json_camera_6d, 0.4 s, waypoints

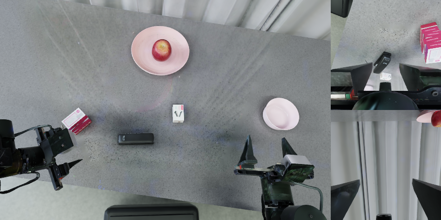R 247 77 503, 6 -88 46, -99 -9 -6, 85. L -254 119 577, 48 3 87, -46 -84 29, 53. Camera 715, 6 -33 -94
{"right": {"position": [0.247, 0.077, 0.503], "rotation": [-0.096, 0.457, 0.884, -0.994, -0.095, -0.059], "gripper": 0.085}, "left": {"position": [-0.254, 0.119, 0.577], "rotation": [-0.745, 0.541, 0.391, -0.459, -0.840, 0.288], "gripper": 0.053}}

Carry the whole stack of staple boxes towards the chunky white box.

{"right": {"position": [0.247, 0.077, 0.503], "rotation": [-0.096, 0.457, 0.884, -0.994, -0.095, -0.059], "gripper": 0.085}, "left": {"position": [-0.336, 0.080, 0.672], "rotation": [-0.452, 0.648, 0.613, -0.706, -0.680, 0.198], "gripper": 0.064}}
